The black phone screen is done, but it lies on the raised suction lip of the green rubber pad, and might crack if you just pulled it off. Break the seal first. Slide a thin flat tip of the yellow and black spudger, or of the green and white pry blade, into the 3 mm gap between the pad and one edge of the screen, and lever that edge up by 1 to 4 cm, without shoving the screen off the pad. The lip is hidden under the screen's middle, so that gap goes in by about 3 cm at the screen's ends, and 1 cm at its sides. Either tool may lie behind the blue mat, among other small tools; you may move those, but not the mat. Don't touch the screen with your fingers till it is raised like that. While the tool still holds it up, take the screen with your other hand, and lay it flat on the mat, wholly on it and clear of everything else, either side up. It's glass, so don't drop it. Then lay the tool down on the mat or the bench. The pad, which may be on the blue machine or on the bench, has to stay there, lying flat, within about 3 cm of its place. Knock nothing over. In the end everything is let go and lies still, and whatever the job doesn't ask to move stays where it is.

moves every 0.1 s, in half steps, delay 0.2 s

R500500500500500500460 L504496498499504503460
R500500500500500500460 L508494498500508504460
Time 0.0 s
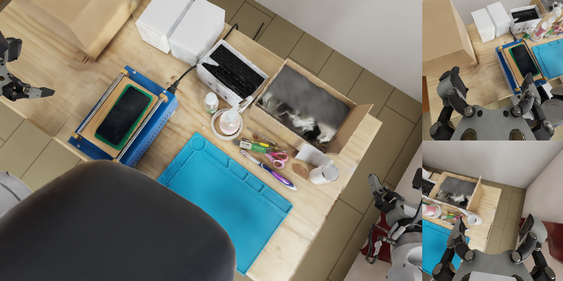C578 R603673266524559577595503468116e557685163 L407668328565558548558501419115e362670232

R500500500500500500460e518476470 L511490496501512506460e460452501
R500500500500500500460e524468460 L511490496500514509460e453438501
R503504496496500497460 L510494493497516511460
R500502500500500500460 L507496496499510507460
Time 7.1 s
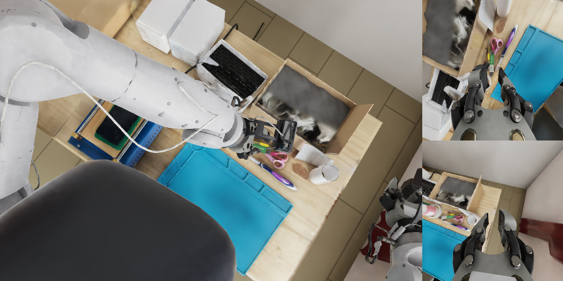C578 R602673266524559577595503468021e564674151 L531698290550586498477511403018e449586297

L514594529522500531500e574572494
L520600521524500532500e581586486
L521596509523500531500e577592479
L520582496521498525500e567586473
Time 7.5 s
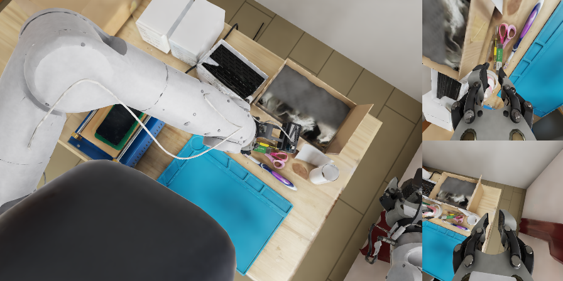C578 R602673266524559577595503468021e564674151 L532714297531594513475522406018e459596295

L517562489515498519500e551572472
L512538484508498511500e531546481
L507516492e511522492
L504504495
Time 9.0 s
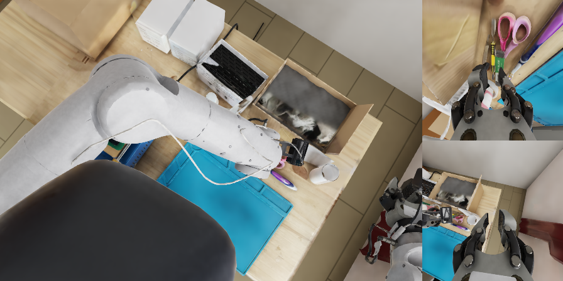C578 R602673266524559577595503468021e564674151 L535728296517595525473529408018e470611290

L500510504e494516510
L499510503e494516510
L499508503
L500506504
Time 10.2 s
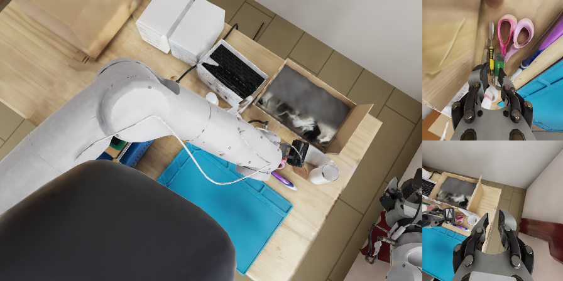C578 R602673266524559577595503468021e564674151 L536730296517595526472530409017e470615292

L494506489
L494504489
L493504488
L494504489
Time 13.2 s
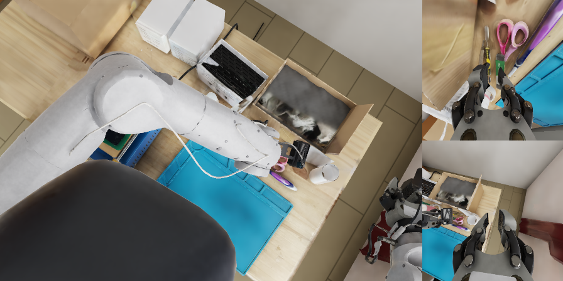C578 R602673266524559577595503468021e564674151 L537728294519596520472525407017e468614294

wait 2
L504500503
L505500504497500499500
L504502503
L505504504495502498500
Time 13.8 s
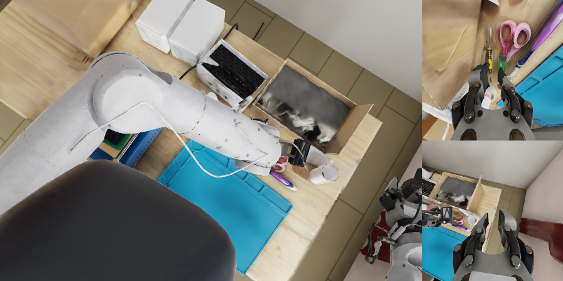C578 R602673266524559577595503468021e564674151 L537728294520596519472524407017e467614295

L505506504495502498500
L504504507495500498500
L502504504
L503504505496502500500
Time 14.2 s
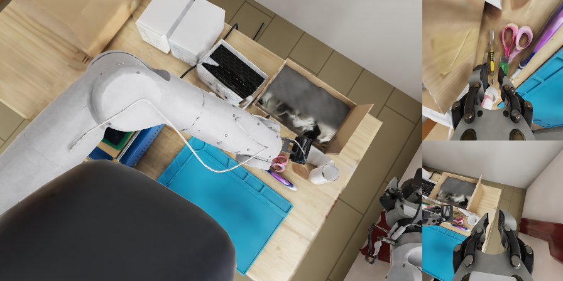C578 R602673266524559577595503468021e564674151 L539728295521596516471522407017e467615295

L504506503495502498500
L506504506
L502504504496502500500
L501506502
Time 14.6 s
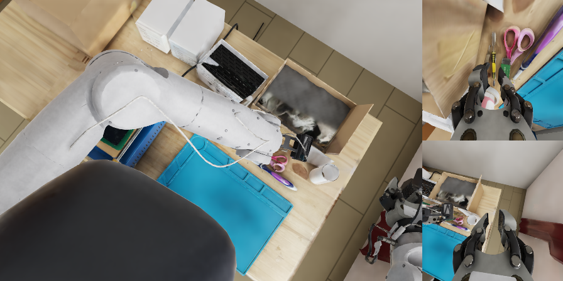C578 R602673266524559577595503468021e564674151 L540728296522597513471520406017e466616296

L499510503
L497512499
L496512497
L498512496
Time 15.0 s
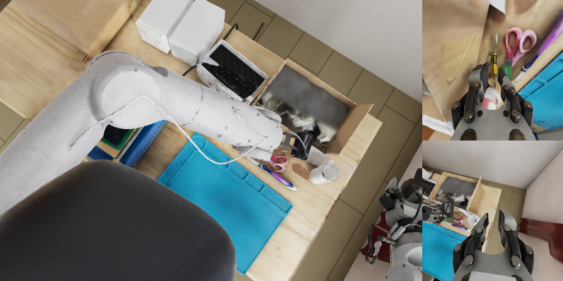C578 R602673266524559577595503468021e564674151 L540729297523597512470518406017e466617296

L499512498e509500491
L498512496e510498490
L498510496
L499510498
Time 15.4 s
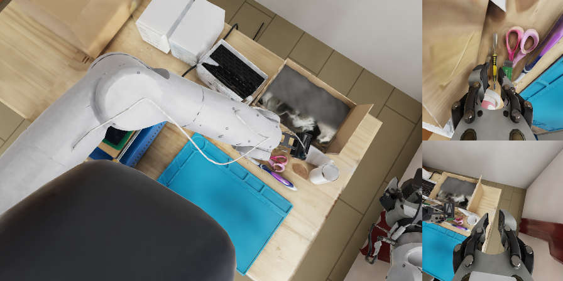C578 R602673266524559577595503468021e564674151 L540731297523597511471518406017e467618296

L500512496
L497512495
L499510494
L500500500
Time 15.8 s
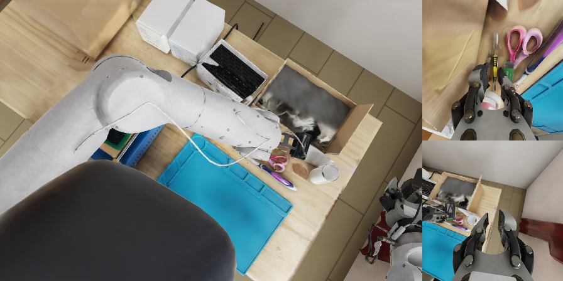C578 R602673266524559577595503468021e564674151 L540732297523597512471518406017e467618295

L500500500500500500500
hold
hold
hold
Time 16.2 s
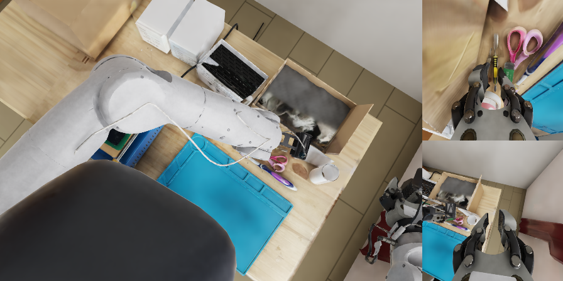C578 R602673266524559577595503468021e564674151 L540732298523597512471518406017e467619295

hold
L499502498500500500483
L499500498500500500483
L499500498500500500491
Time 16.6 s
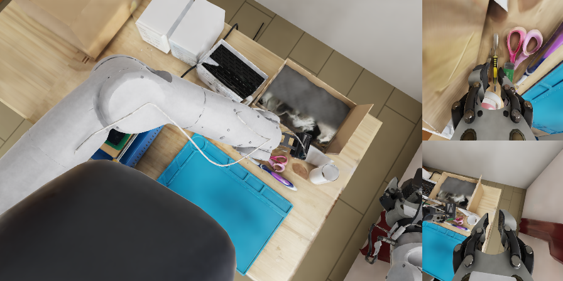C578 R602673266524559577595503468021e564674151 L540732297523597512471518406009e467619295

L498500496500500500491
L498498496500500500491
L498496496
L495482491
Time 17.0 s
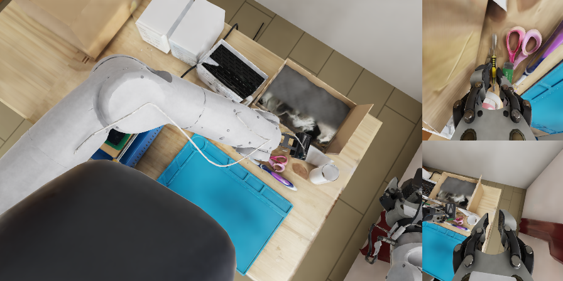C578 R602673266524559577595503468021e564674151 L540732297523597512471518406009e467618295

L491468487
L474450469499496498491
L456442456496494497491
L442438443495496498491
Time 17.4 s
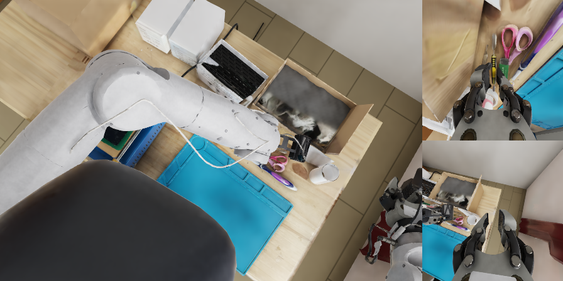C578 R602673266524559577595503468021e564674151 L537727294523597513473519406009e465612296

L437436443496496497491
L432432459495494496491
L430430476493492495491
L427426503494488494491
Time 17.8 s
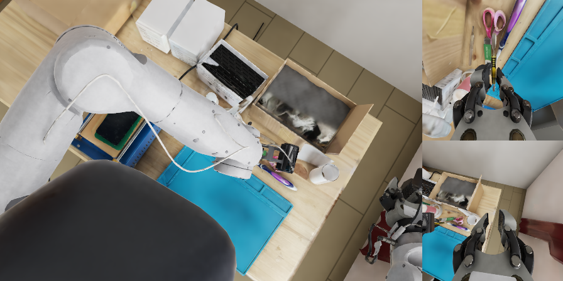C578 R602673266524559577595503468021e564674151 L524715284524597510477516404009e455600300

L426424515493488492491
L427424524492486493491
L425424525493486495491
L425426525494486494491
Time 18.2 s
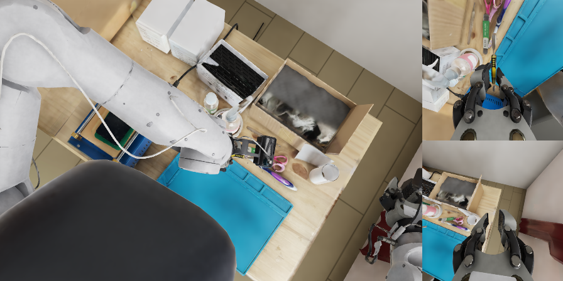C578 R602673266524559577595503468021e564674151 L507699286527596507487511401009e434588304

L428428523494488494491
L446446518495490496491
L465462515498492496491
L483482507
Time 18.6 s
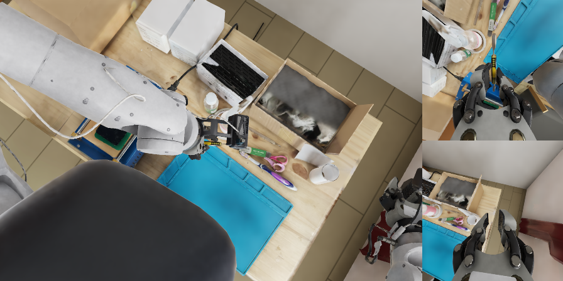C578 R602673266524559577595503468021e564674151 L495688290529595506495508400009e417582305

L495494503
hold
hold
L491504516499498498491e481508503
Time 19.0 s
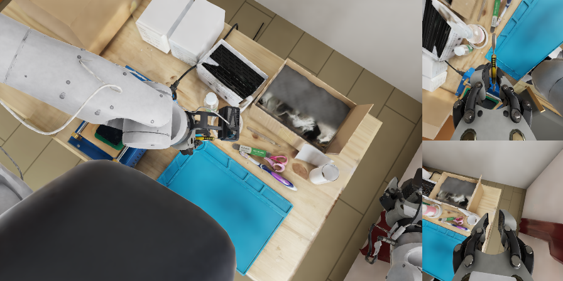C578 R602673266524559577595503468021e564674151 L493686291530595506496508400009e409582304

L466518555497492495491e446524509
L432540589493484492491e406542512
L405562593490480494491e388558508
L401568570488480495491e396560502
L429554536489486497491e430544497
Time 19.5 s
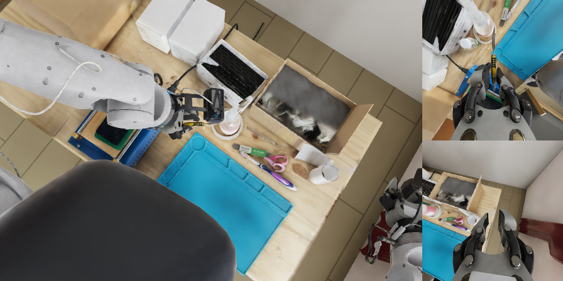C578 R602673266524559577595503468021e564674151 L482692305534594506504505400009e398587305

L466526512495494498491e470520498
L493506504
hold
hold
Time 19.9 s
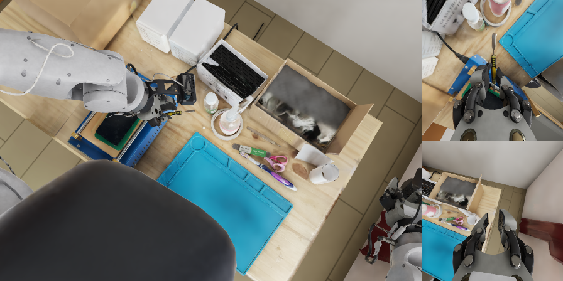C578 R602673266524559577595503468021e564674151 L473699310535594503510500400009e387594305

hold
L498502501
L496504500
L493504499
L493504499
L494506501
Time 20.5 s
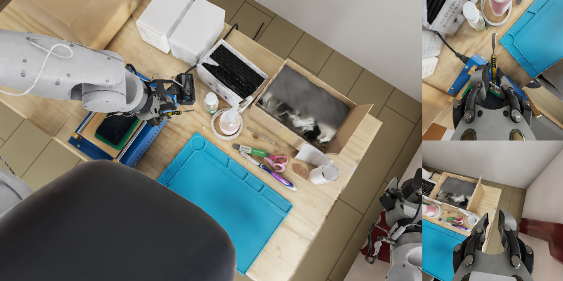C578 R602673266524559577595503468021e564674151 L472699310535594504509500400009e386594305

L494506501
L493506499
L493506499
L495506498
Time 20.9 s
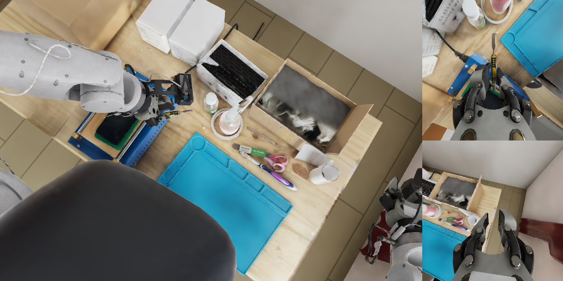C578 R602673266524559577595503468021e564674151 L471700310535594504509500400009e385594305

L495506498
L495506498
L493506499
L496504500
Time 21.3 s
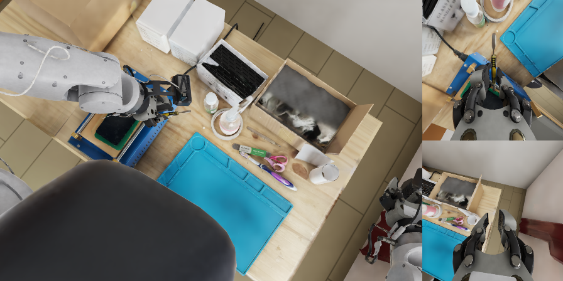C578 R602673266524559577595503468021e564674151 L470701310535594504509500400009e385595305

L500500500
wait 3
L496500500
L491500500
L487500500
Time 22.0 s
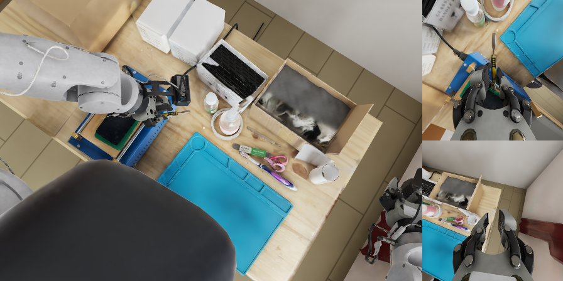C578 R602673266524559577595503468021e564674151 L470701310535594503509500400009e384595305

L485500497
L487496498
L490494499
L494488501
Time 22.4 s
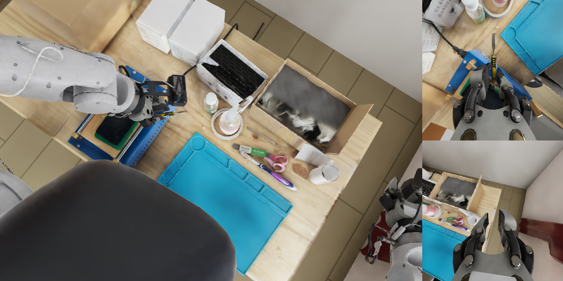C578 R602673266524559577595503468021e564674151 L467701310535594503509500400009e381596303

L495484503
L496478505
L495476503
L495478503
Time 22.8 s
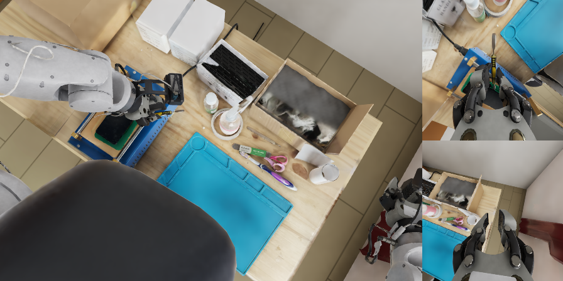C578 R602673266524559577595503468021e564674151 L466698310535594503509500400009e379596302

L496482505
L497490504
L498496501
hold
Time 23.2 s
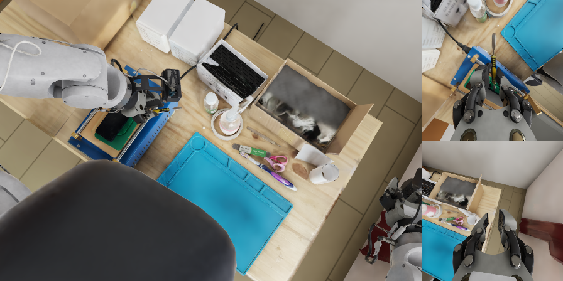C578 R602673266524559577595503468021e564674151 L465695311535594504509500400009e376596300

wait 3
R499502503e501500502
R494506510498496496500e502502504
R488510520500494491500e501504511
R479512532500490487500e500508513
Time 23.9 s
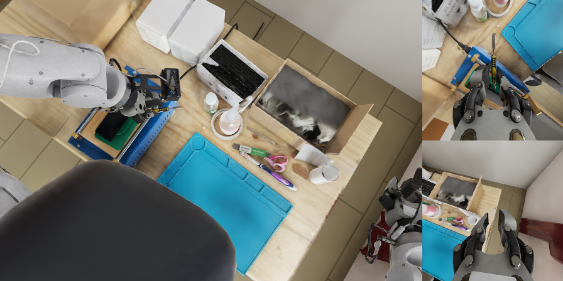C578 R602674267524559577595502469021e564674152 L465695311535594504509500400009e376596300

R465516544500486484500e500512521
R452516554500482479500e501514527
R439516563501476477500e500516530
R423514572502472474500e501516536
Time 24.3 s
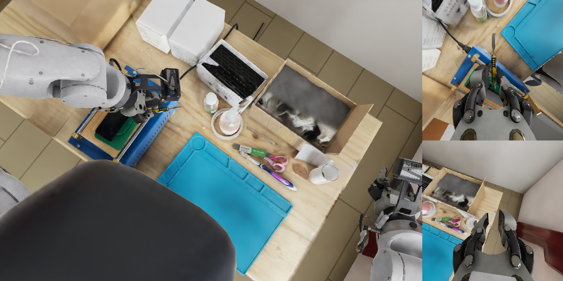C578 R595677276524556579597487479021e565676156 L465695311535594504509500400009e376596299

R409512575504468473500e500516538
R390508578506464469500e501516540
R376504577507460467500e501516543
R358502573508456464500e501514547
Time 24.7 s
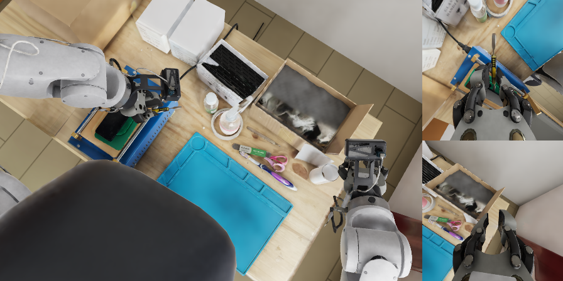C578 R580679289519550584595469497021e565679162 L465695311535594504509500400009e376596299

R345498566510454465500e502512549
R330496556512450464500e502510549
R321494543513448461500e501508552
R314496526513446461500e501506552
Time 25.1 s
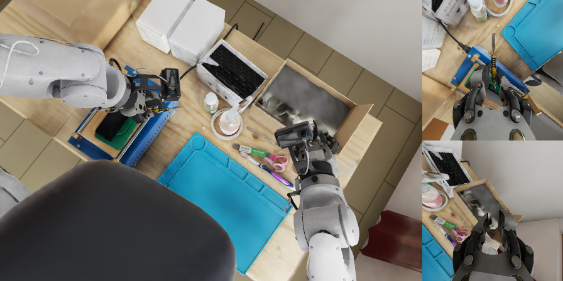C578 R551680302504541591580444522021e565681171 L465695311535594504509500400009e376596299

R311498512514444463500e503502551
R315502496514446463500e503500551
R323506480514448463500e502498549
R331510466513448466500e503496546
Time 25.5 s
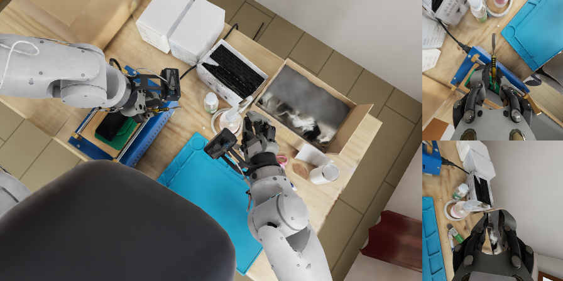C578 R515680305480535591548422540021e566682181 L465695311535594504509500400009e376596299

R346514456512450468500e503494544
R363518449513454470500e501494540
R382522446512460473500e501492536
R400524445509464475500e502492533
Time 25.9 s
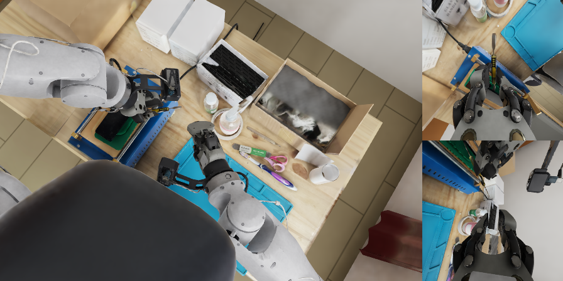C578 R485683297458534584513411543021e566681189 L465695311535594504509500400009e376596299

R418522449506468478500e502494529
R436516457507474483500e501494522
R455512468505482488500e501496515
R473506480503490494500e500498509
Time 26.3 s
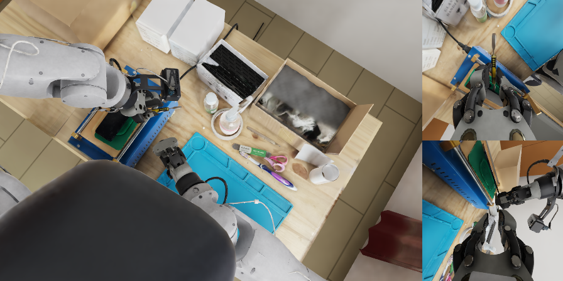C578 R468688287446538575490408538021e566679194 L465695311535594504509500400009e376596299

R488502491e500498504
R495500496
hold
hold
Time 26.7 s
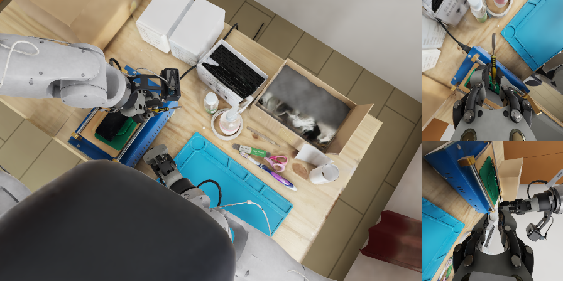C578 R465689284444538574485408537021e566679196 L465695311535594504509500400009e376596299

hold
R487500509502496499500e497496520
R456508533503490494500e485488569
R421520556505482484500e469470624
R405524568509478475500e457448651
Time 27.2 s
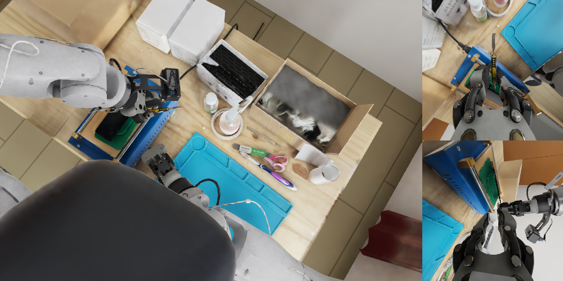C578 R462690287443539572483408536021e565677203 L465695311535594504509500400009e376596299

R414522563512478473500e453436639
R442516545511484478500e463448595
R475506521505494488500e482474542
R492502507
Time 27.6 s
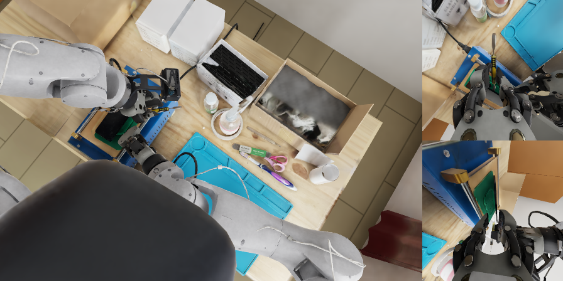C578 R446695298440544567464411526021e559669224 L465695311535594504509500400009e376596299

hold
hold
hold
hold
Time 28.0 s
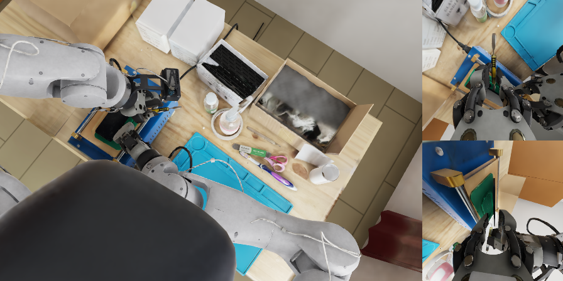C578 R445695299440544567463411526021e556667228 L465695311535594504509500400009e376596299

R490508510e490500507
R473518530500496500500e471502522
R466520534e468502524
R482510521e478502514
R491502505
hold
